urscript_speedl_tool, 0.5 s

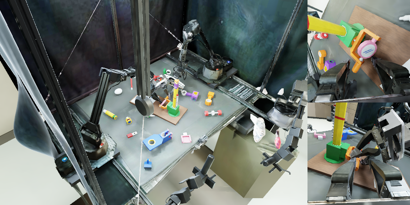R 82 935 1022, -40 2 -92, -87 -31 37, 25. L 66 959 989, 57 71 -41, -80 59 -10, 50. Camera 1017, 0 71 71, 100 0 0

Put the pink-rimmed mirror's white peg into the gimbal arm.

speedl(in_tool([0.001, 0.001, 0.001, 0.00, 0.00, -0.02]), a=5) # right
rq_move(156) # right
speedl(in_tool([0.002, 0.001, 0.001, -0.01, 0.00, 0.00]), a=5) # left
rq_move(41) # left
